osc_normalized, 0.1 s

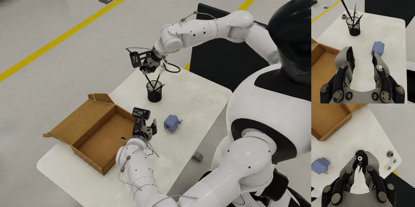R 585 -66 277, 45 22 -87, 72 -67 20, 10. L 432 121 207, 28 -92 -26, -96 -29 1, 40. Camera 47 666 1126, 35 -54 -77, -84 -54 0

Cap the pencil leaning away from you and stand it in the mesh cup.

[-0.004, 0.003, -0.002, 0.000, 0.000, 0.000, 1.00, 0.000, 0.000, 0.000, 0.000, 0.000, 0.000, 0.36]
